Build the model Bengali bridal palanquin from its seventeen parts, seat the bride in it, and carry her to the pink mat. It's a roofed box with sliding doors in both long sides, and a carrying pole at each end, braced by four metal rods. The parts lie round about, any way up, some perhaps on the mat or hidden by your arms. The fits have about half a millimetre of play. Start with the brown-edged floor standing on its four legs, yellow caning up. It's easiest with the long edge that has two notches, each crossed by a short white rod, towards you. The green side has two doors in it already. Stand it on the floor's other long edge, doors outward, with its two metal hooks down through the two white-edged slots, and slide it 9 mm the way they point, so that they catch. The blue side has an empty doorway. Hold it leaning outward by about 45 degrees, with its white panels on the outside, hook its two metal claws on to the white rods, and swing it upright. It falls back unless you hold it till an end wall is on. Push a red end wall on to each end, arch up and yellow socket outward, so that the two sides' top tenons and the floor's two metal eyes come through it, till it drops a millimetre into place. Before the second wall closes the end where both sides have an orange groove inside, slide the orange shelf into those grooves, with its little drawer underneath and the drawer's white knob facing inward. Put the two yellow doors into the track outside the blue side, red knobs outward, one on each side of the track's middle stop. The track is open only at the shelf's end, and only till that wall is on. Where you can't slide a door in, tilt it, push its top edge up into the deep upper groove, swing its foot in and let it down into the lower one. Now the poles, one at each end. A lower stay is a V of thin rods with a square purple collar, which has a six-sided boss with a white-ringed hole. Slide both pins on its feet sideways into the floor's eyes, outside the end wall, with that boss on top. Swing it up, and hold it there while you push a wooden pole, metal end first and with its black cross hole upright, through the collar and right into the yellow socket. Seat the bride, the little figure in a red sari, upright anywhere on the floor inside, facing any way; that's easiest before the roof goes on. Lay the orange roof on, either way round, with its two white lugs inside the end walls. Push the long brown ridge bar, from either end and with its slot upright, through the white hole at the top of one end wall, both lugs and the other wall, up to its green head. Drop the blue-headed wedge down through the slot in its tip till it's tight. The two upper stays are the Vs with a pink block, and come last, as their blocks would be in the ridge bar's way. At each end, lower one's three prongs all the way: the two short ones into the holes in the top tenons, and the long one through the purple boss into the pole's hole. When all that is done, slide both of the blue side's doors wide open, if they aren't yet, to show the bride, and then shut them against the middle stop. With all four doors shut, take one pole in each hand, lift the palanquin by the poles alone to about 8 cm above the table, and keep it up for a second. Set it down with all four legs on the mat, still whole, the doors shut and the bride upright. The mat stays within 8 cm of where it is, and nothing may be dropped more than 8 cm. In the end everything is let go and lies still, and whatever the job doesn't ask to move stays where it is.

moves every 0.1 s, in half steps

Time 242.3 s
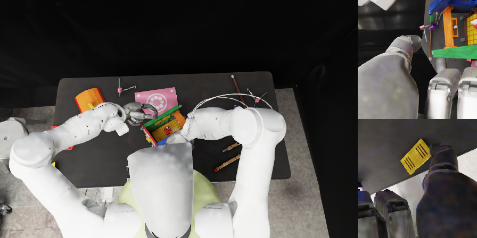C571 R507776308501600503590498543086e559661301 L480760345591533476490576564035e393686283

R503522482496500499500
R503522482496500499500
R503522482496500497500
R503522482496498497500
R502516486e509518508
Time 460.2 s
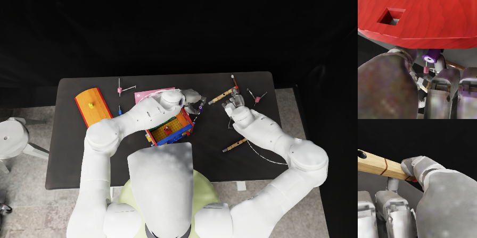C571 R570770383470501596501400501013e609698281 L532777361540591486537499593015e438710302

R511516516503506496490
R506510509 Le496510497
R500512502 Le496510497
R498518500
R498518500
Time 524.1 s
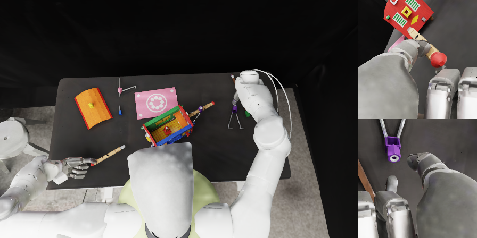C571 R578788375491590458447460425028e583700302 L411786297600502501498600500013e373699237

R504504503
R504506503501498494500
R504506501499498494500
R504504503501498496500
hold
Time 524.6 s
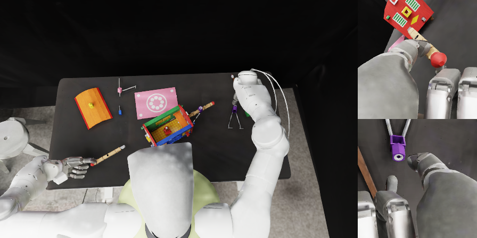C571 R579789376495591458447462424028e582701303 L411786297600502501498600500013e373699237

hold
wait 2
R500504498
R501506496
R501506496498500498500
R500506498
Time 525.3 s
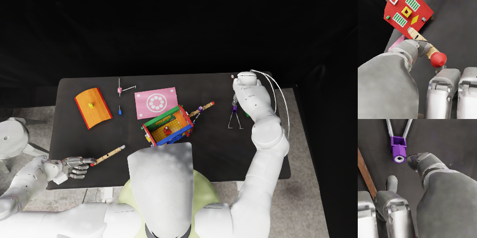C571 R579790375496591458446462424028e582701302 L411786297600502501498600500013e373699237

R499508496
R501508496
R501506496
R500506498
R500506498498500500500
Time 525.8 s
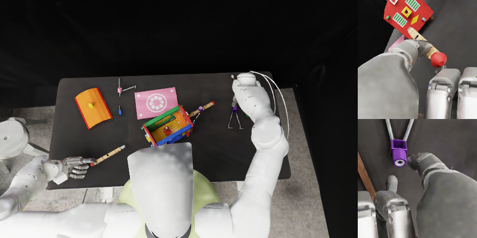C571 R579791375496590458446462425028e582702302 L411786297600502501498600500013e373699237

R498506498
R499506496
R501506496
R503506496
R501506496
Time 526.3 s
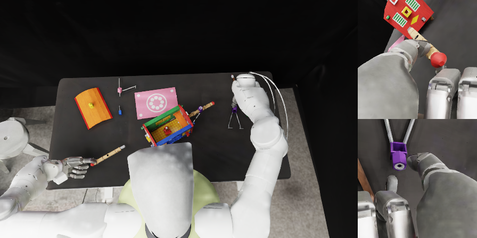C571 R579793374496590457447462425028e582703302 L411786297600502501498600500013e373699237

R501506496498500500500e491498505
R500508498e489498504
R498506500
R499506496
R501506496
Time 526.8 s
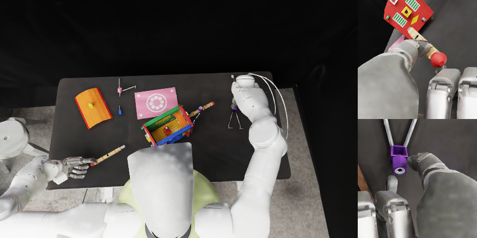C571 R579795373496590456447461425028e581703303 L411786297600502501498600500013e373699237

R500506498
R500506498
R500506498
R501506496
R499506496
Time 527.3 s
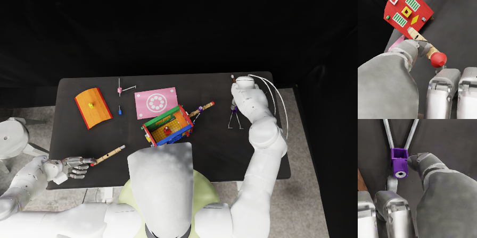C571 R579796372496590456447461425028e581703303 L411786297600502501498600500013e373699237

R500506498
R500506498
R499506496
R499508496
R500506498
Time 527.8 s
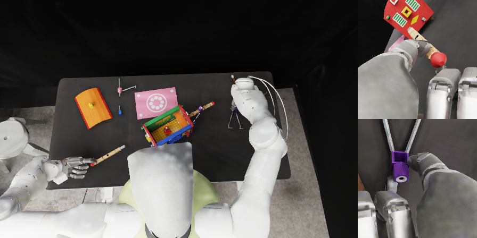C571 R579798371496590456447461425028e581704302 L411786297600502501498600500013e373699237

R500502498498498500471
R500500500500498500471
R500502500500500500486
R502500500500502500486
R500500500500500500486
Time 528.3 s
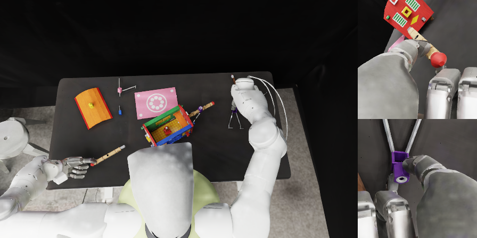C571 R579798371496590456447461425017e581704303 L411786297600502501498600500013e373699237

hold
hold
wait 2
R500476500
R500450500
R502424500
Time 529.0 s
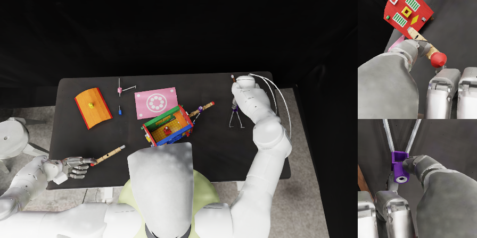C571 R579791371497590456447461425017e584698302 L411786297600502501498600500013e373699237

R502410500
R502398502
R500394500
R483396493502492502490e513420482
R466400484501486504490e508416479
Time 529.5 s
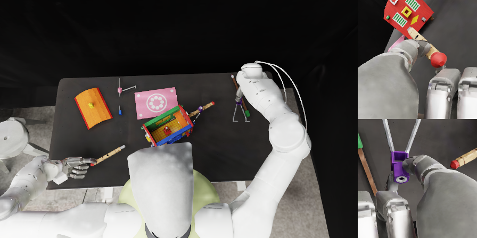C571 R576764370497590456451460423017e590681297 L411786297600502501498600500013e373699237

R446418474503476505490
R431436463505468507490
R448462473505476507490
R472482485503488505490e494466491
R478490488501490504490e487468496
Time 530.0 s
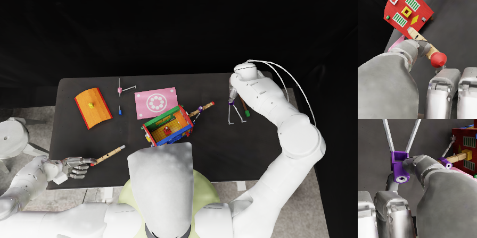C571 R564753363501591458469461414017e592670292 L411786297600502501498600500013e373699237

R475488490502490502490
R478492488502490502490
R477490490502490502490
R479490490502490502490
R477492490502490502490e493480495
